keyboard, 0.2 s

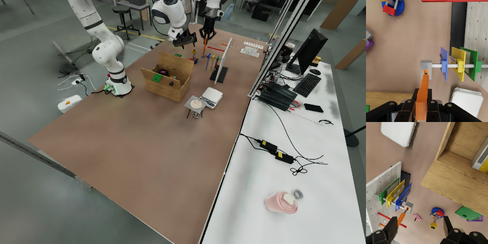R 74 507 1031, 34 83 44, -94 34 8, 75. L 215 541 1184, -2 100 -8, 93 -1 -37, 15. Camera 868, 5 81 59, 100 -7 0

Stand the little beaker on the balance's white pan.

R> d11 f20 s53 k7 q11 l1 x1 L> x15
